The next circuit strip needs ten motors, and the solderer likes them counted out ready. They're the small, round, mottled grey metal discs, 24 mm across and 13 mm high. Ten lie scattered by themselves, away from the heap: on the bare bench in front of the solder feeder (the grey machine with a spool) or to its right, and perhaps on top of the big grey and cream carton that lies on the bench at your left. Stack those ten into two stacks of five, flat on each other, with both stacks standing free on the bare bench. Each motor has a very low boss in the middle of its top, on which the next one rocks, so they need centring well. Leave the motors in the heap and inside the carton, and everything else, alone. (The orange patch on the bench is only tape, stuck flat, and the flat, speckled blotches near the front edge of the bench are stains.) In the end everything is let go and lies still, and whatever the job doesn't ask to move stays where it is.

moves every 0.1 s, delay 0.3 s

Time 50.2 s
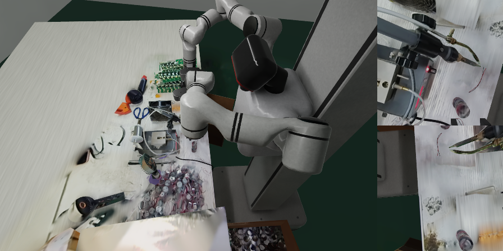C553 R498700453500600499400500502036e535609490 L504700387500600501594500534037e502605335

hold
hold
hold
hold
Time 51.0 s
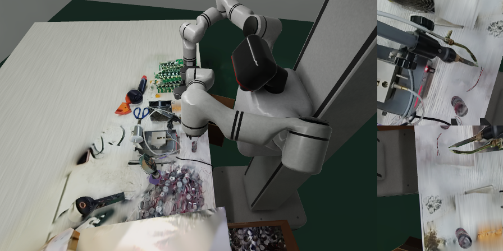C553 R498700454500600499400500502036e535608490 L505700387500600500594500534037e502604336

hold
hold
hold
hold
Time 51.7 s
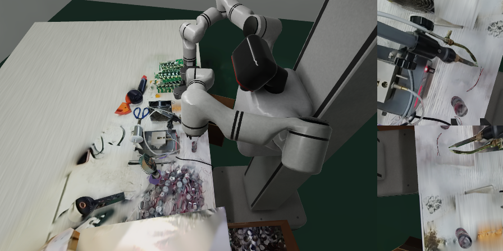C553 R498700454500600499400500502036e535608490 L505700387500600500594500533037e502604336

done
